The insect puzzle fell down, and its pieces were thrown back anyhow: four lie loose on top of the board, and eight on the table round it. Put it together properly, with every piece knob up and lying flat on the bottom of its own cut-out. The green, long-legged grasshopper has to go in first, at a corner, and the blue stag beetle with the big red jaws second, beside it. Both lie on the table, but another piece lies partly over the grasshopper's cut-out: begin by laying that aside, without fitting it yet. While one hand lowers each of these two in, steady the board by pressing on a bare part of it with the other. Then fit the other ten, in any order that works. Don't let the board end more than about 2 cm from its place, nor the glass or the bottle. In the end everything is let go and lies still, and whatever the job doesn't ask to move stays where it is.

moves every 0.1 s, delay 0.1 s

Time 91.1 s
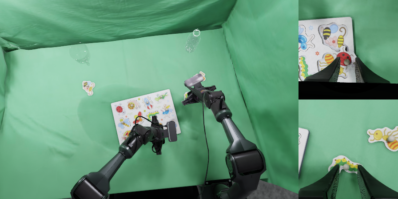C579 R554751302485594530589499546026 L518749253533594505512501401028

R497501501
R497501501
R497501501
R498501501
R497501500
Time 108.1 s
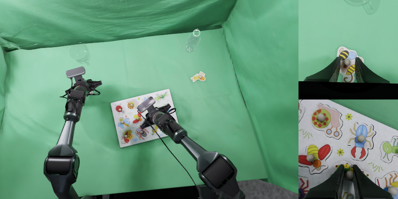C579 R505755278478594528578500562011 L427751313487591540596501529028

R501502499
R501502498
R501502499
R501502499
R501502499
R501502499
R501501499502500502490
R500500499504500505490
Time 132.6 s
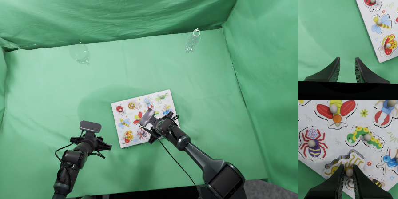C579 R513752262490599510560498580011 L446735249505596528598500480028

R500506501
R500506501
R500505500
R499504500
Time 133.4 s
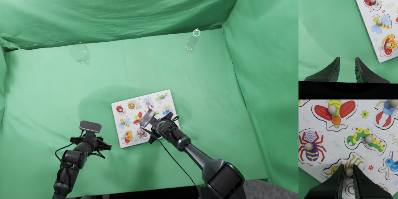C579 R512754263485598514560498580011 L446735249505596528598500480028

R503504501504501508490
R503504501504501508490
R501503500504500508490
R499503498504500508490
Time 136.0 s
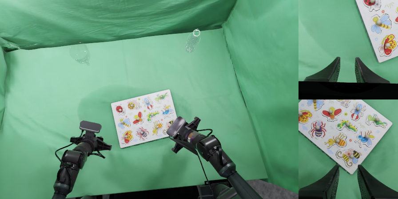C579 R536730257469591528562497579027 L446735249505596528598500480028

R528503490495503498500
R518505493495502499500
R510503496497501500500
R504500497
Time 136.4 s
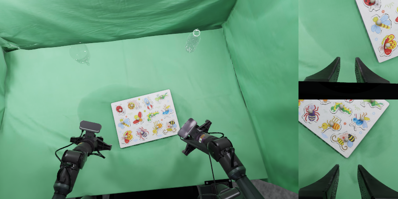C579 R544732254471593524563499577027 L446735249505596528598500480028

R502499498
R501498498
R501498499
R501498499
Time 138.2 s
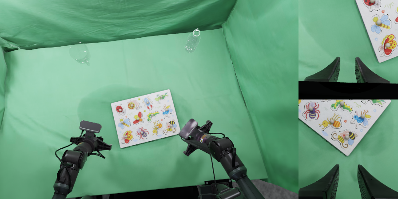C579 R544732254471593523563500578027 L446735249505596528598500480028

hold
hold
hold
hold
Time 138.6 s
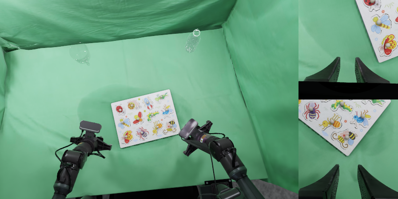C579 R544732254471593523563500578027 L446735249505596528598500480028

done
